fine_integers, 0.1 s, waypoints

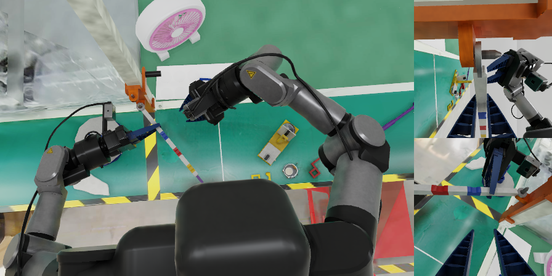R 364 41 193, -17 67 -72, 84 48 25, 31. L 335 130 182, 34 -94 -1, 0 -1 100, 14. Camera 129 3 1147, 17 -1 -99, -8 -100 0
36443,4121,19302,-11609,-22462,-7575,3134,33542,12973,18164,15643,2747,2711,1395

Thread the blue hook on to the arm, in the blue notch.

37032,2177,12218,-10985,-25853,-5703,3192,33532,12968,18199,15631,2714,2699,0
